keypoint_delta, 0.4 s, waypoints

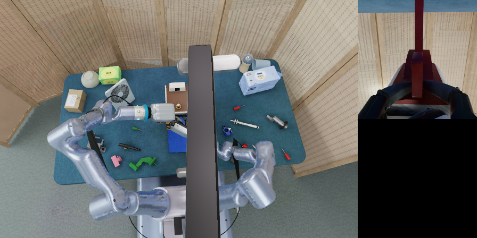R -6 1098 467, -2 9 100, -100 0 -2, 11, tips 3 81 129, 5 117 135, -7 87 84, -25 86 81, -44 91 80. L -57 1006 392, 10 99 2, 99 -11 10, 17, tips -1 72 134, 1 115 141, 11 83 87, 29 84 82, 48 90 80. Camera 1253, 0 93 37, 100 1 0

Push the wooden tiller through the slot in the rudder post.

R500500500489500500511500500t500499500 L548506506466503474499497479t500500500i500500500
